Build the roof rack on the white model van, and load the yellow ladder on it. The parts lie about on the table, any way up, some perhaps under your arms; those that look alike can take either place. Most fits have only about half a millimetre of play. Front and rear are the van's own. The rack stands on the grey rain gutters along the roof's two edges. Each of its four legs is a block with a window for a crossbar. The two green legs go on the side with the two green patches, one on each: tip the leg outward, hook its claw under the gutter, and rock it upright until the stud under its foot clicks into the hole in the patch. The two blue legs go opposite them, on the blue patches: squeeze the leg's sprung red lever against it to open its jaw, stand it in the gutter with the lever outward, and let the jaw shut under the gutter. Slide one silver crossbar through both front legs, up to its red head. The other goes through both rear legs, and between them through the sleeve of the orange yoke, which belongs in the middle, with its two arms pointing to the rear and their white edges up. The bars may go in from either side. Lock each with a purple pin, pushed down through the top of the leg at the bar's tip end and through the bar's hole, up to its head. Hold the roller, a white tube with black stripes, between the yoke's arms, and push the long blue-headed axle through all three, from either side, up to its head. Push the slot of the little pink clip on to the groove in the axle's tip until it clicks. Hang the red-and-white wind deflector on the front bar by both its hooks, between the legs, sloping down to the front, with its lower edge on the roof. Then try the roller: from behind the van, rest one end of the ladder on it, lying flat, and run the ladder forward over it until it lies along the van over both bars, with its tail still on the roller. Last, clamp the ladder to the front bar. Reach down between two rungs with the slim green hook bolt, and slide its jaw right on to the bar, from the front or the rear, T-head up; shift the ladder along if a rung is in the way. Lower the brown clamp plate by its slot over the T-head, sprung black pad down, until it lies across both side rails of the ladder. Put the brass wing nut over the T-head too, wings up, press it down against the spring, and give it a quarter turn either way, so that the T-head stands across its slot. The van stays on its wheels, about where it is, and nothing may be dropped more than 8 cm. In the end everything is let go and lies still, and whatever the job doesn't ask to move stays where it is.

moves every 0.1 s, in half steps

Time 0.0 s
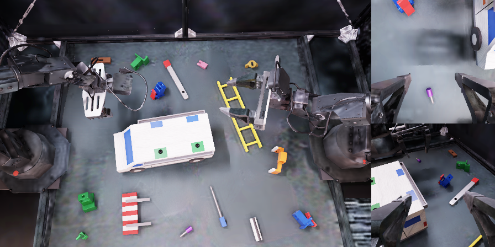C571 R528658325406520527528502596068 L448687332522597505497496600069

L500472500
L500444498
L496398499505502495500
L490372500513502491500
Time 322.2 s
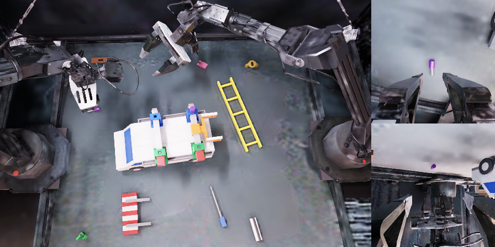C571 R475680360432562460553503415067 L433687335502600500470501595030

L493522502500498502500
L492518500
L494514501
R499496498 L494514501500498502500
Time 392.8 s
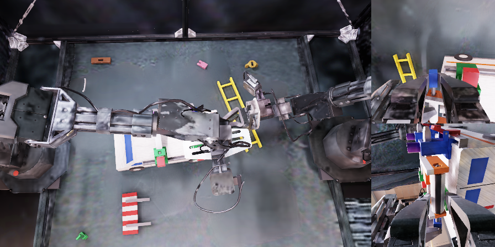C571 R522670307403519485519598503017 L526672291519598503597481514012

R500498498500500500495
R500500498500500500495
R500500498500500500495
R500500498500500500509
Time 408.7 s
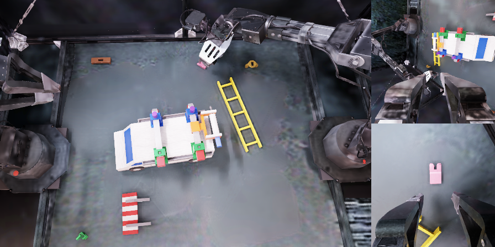C571 R523693374478596515556500583036 L451596296572569502568428516022

R493534502499500498500
R491542504
R494544501
R494538501
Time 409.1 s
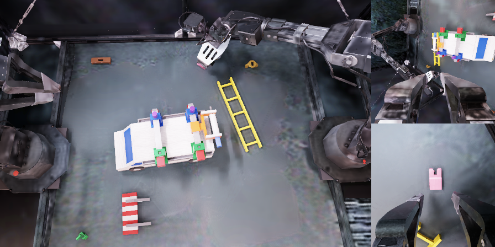C571 R522696375478596515556500583036 L451596296572569502568428516022

R494534501
R496534499
R496534499
R496532499
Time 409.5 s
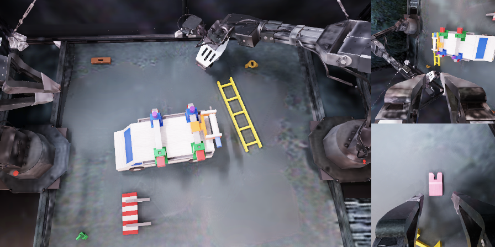C571 R521700376478596515556500583036 L451596296572569502568428516022

R497534497
R497528497
R497522495
R499518496
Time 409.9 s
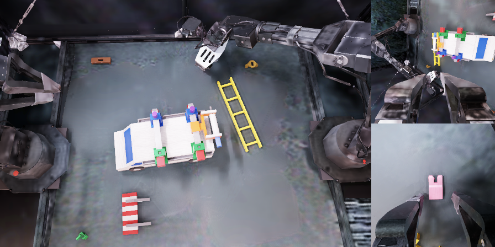C571 R521701376478596515556500583036 L451596296572569502568428516022

R499516496
R499516494
R499514496
R499512494
R499508498
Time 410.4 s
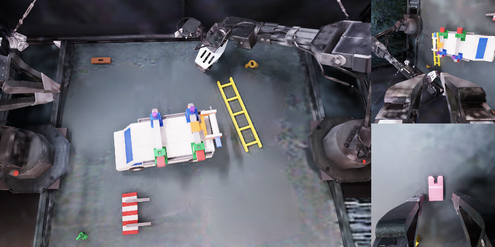C571 R521703376479597514556500583036 L451597296572569502568428516022

R499506496
hold
hold
hold
R500500498500500500464
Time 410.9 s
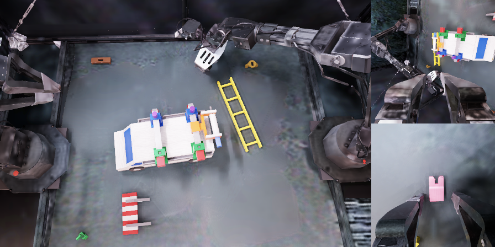C571 R521703376479597514556500583029 L451597296572569502568428516022

R500500500498500500464
R500500500500500500478
R500500500500500500482
R501500502500502500482
R502500500500502500482
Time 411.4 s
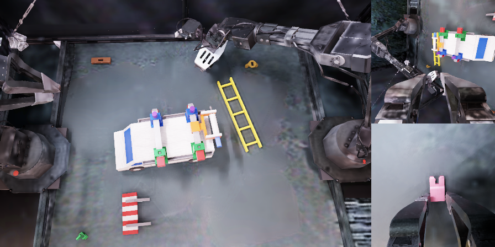C571 R521703376479597514556500583018 L451597296572569502568428516022

hold
hold
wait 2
R500472498498500500490
R502444499
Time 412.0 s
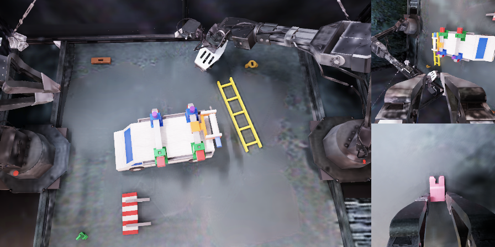C571 R521703375480597513556500583018 L451597296572569502568428516022

R498420481484502496490
R496406468473506493490
R498420456464508489490
R499432452462508488490
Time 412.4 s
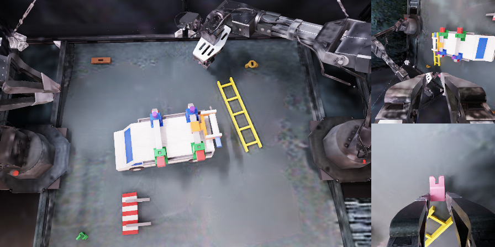C571 R521692370486599500558509581018 L451597296572569502568428516022

R502446451460508486490
R504456451458508486490
R505458454456508485490
R505456454456508485490
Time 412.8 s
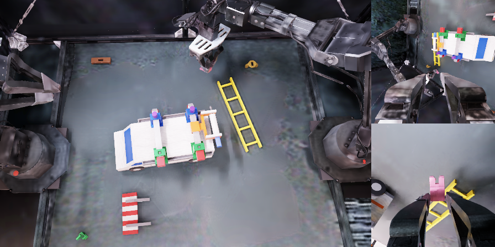C571 R522683359495596473564524573018 L451597296572569502568428516022

R505456454456508485490
R506456452458508486490
R506456452458508486490
R506454452458508486490
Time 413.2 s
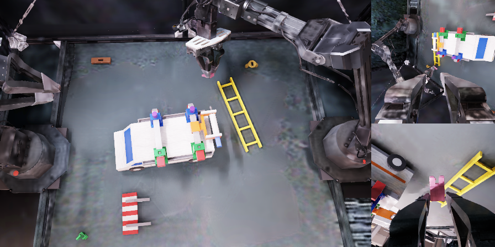C571 R522676349503586450571534561018 L451597296572569502568428516022

R506454452456506485490
R506454452456506485490
R503454453456508487490
R505452454456508487490
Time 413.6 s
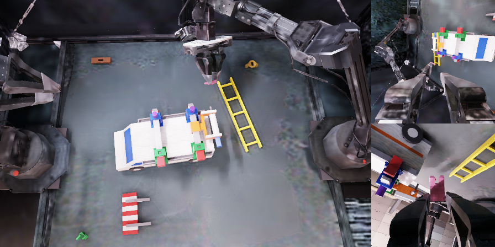C571 R523670341508572431577539550018 L451597296572569502568428516022

R505452454456506487490
R505450454456506487490
R506452452456508487490
R506454450456508487490
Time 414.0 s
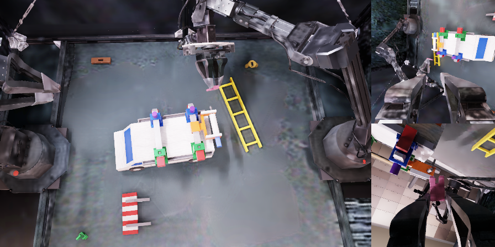C571 R523661332509549413584542533018 L451597296572569502568428516022

R507456448454506487490
R507450446454506487490
R506472458465504491490
R505490472478500499490
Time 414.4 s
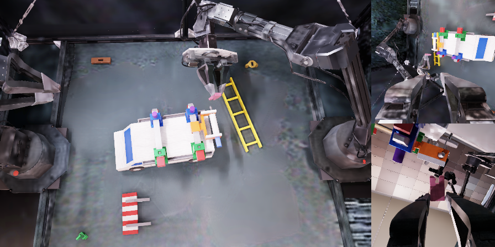C571 R523658325508529405589540520018 L451597296572569502568428516022

R504500483487500501490
R503506486489500501490
R503508488491500502490
R503508488492500500490
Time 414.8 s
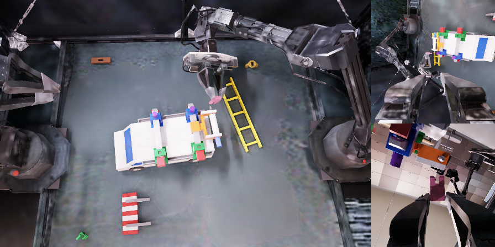C571 R524659323508524403590540517018 L451597296572569502568428516022

R503510488490500500490
R504512491490500500490
R504508491491498502490
R503502495493498502490
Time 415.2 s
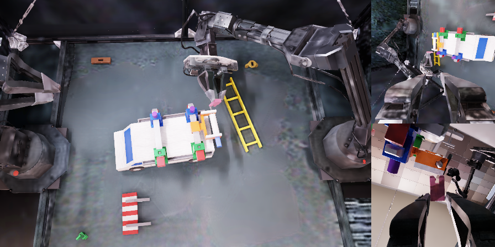C571 R524661322507522403590540516018 L451597296572569502568428516022

R503498495
R503500495
R503500497
R503498497
R502498499
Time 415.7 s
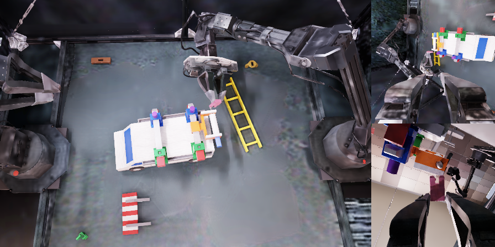C571 R524661322508520402590541515018 L451597296572569502568428516022

hold
hold
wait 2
R504502499502502500490
R507504496
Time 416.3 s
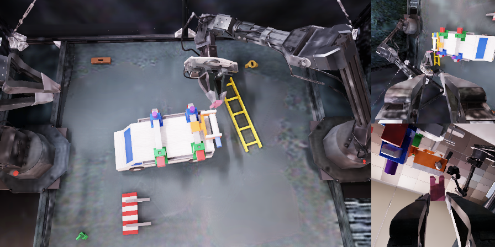C571 R525662321508519402590541515018 L451597296572569502568428516022

R505502497
R502492500
R501490502
R501490502
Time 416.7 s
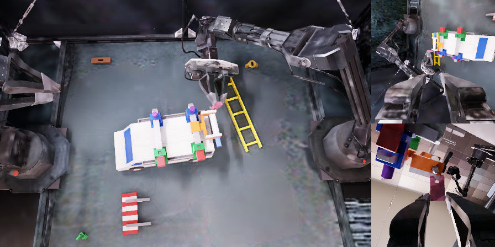C571 R525663321508519402590540515018 L451597296572569502568428516022

R500490502
R500490502
R500494502
R500496502
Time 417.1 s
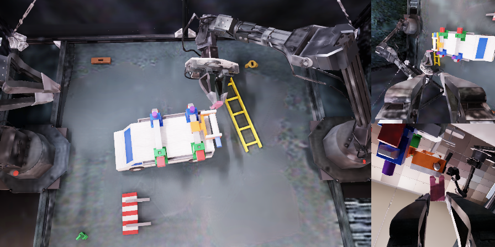C571 R525662321507520402590541515018 L451597296572569502568428516022

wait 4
R499500504501502502490
R499498506503504503490
R501500506
R502500507
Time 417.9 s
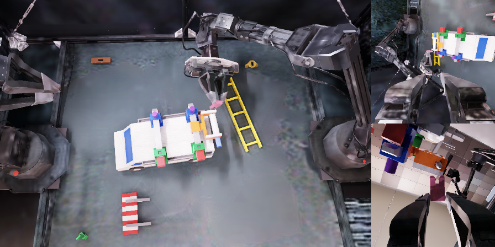C571 R525661321506522403590542515018 L451597296572569502568428516022

R503502505
R503502503
R503502503
hold
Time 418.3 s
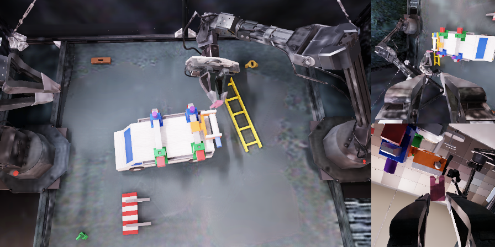C571 R525661321506522403590542515018 L451597296572569502568428516022

hold
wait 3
R498506500
R494510499
R494514499502500500490
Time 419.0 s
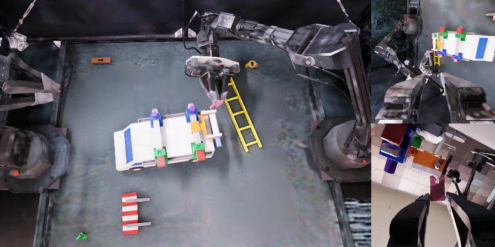C571 R525662321505522403590542514018 L451597296572569502568428516022

R494514499
R496510499
R497508497
R497510497
R497508497
R497508497
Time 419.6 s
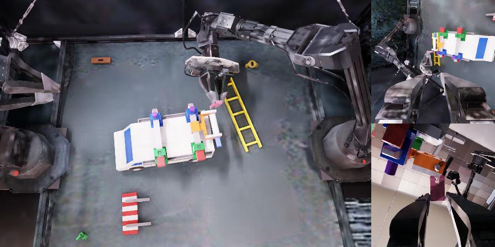C571 R525662321505523403589542514018 L451597296572569502568428516022

R496508499
R496506499
hold
hold
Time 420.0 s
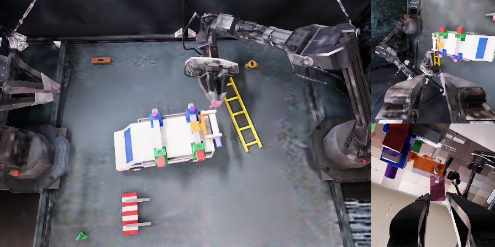C571 R524663322505522403590542514018 L451597296572569502568428516022

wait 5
R500500498
R497502495
R495508495
R493512494
R493516496
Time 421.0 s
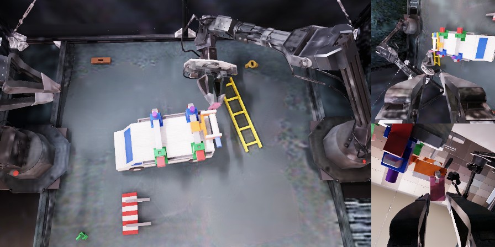C571 R523664321505522403590542514018 L451597296572569502568428516022

R492516498
R492518500
R492518498
R494512499
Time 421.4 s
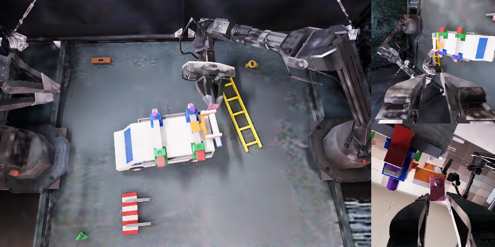C571 R523666321505522403590542514018 L451597296572569502568428516022

R496508499
R496508499
R496508499
R496508499
R497508497
R497508497
R496508499
R497508497
R499504498
R499500498500500500490
R500500498500500500514
R499502498500500498510
